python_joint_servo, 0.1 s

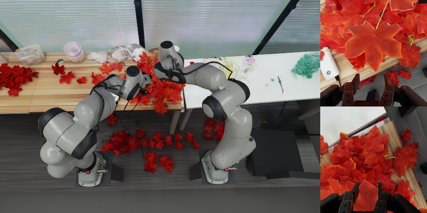R joints 29 23 3 -101 -1 125 147, 558 -81 199, 0 0 -100, -91 41 0, 40. L joints 55 -15 -93 -134 -15 141 -3, 437 96 206, 17 -2 -99, -43 -90 -5, 51. Camera -175 -14 1323, 41 -3 -91, -2 -100 2
right.servo_j([0.508, 0.401, 0.056, -1.765, -0.019, 2.176, 2.559])
right.gripper.move(0.040)
left.servo_j([0.963, -0.257, -1.629, -2.334, -0.262, 2.465, -0.045])
left.gripper.move(0.051)

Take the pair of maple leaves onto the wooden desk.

right.gripper.move(0.022)
left.servo_j([1.202, -0.249, -1.852, -2.277, -0.297, 2.462, -0.012])
left.gripper.move(0.052)
